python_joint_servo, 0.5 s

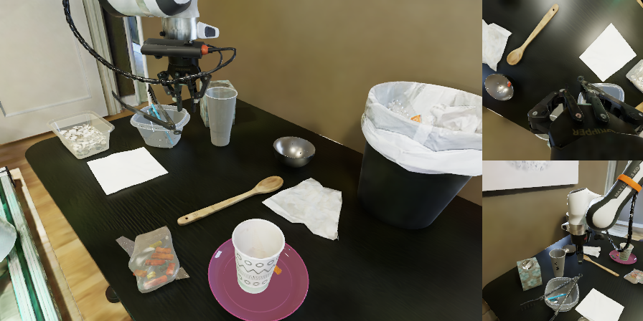R joints 3 17 15 -130 -14 143 -11, 500 154 171, -2 -7 -100, -63 77 -4, 34. Camera 119 -489 498, 56 61 -56, 76 -65 5
arm.servo_j([0.052, 0.300, 0.258, -2.271, -0.238, 2.499, -0.197])
arm.gripper.move(0.034)

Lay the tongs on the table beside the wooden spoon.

arm.servo_j([0.150, 0.447, 0.335, -2.059, -0.317, 2.378, -0.351])
